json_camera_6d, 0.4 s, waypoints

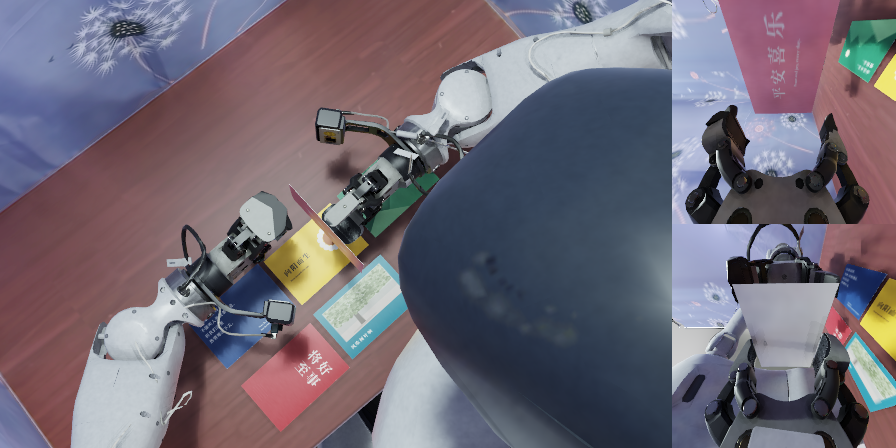R -7 5 907, -74 66 -12, 0 18 98, 84. L -70 -16 911, 74 -66 12, 0 18 98, 102. Camera 1064, 0 -18 -98
{"right": {"position": [-0.007, 0.005, 0.907], "rotation": [-0.673, -0.727, 0.137, 0.003, 0.183, 0.983], "gripper": 0.084}, "left": {"position": [-0.070, -0.016, 0.911], "rotation": [0.672, 0.729, -0.131, -0.002, 0.180, 0.984], "gripper": 0.102}}

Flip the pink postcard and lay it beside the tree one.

{"right": {"position": [-0.007, 0.005, 0.907], "rotation": [-0.673, -0.726, 0.138, 0.004, 0.184, 0.983], "gripper": 0.077}, "left": {"position": [-0.052, -0.030, 0.912], "rotation": [0.669, 0.731, -0.131, -0.001, 0.178, 0.984], "gripper": 0.102}}
